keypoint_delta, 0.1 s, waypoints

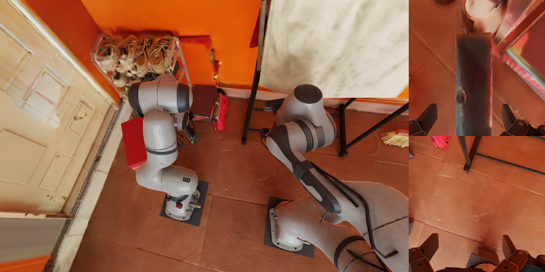R 212 803 340, -1 100 9, 99 1 11, 88. L -275 1183 630, -10 99 13, 83 1 55, 87. Camera 1326, -11 91 41, 99 12 0

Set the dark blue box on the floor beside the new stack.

R502498500502500500502499500 L501502499501499506502502504
